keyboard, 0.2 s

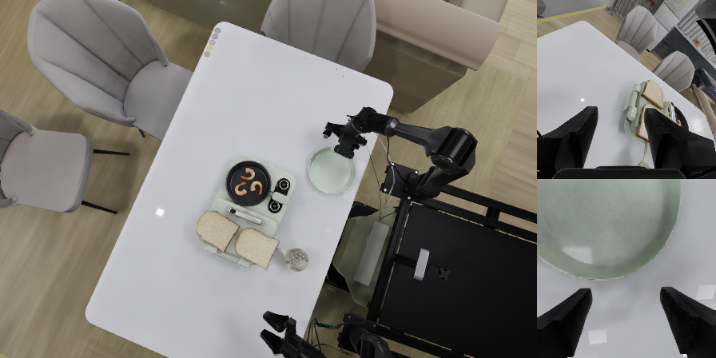R 260 1094 274, -15 99 -5, -91 -12 40, 81. L -6 903 -320, -79 47 39, 12 -50 85, 56. Camera 1137, 0 99 12, 100 0 0

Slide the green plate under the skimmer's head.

R> d1 f2 s1 l1
